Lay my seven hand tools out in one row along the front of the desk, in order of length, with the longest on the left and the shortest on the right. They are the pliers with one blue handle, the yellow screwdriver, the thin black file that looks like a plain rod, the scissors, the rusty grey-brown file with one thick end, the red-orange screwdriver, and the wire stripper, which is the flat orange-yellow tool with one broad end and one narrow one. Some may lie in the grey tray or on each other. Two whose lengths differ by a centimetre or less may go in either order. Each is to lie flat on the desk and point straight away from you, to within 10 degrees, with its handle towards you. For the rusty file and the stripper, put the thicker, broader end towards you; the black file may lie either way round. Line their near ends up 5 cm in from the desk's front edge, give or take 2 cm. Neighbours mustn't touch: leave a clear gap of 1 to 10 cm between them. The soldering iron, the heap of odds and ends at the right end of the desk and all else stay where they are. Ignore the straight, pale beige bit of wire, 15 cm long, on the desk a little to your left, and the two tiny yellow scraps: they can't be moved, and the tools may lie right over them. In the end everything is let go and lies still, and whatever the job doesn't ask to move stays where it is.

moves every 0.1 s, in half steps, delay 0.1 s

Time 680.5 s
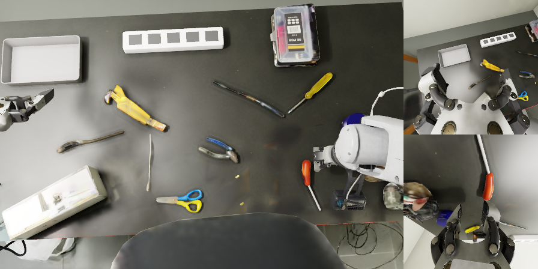C578 R570731280498600500400498502046e608604249 L406666312521559578597496477121e391680201

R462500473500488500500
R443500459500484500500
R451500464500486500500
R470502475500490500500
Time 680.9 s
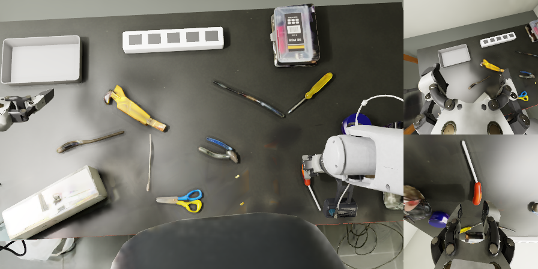C578 R563731275498600500400498494046e606604251 L406666312521559578597496477121e391680201

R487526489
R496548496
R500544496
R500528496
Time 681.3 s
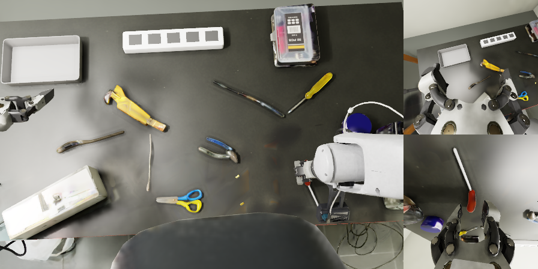C578 R560738273498600500400498491046e604608255 L406666312521559578597496477121e391680201

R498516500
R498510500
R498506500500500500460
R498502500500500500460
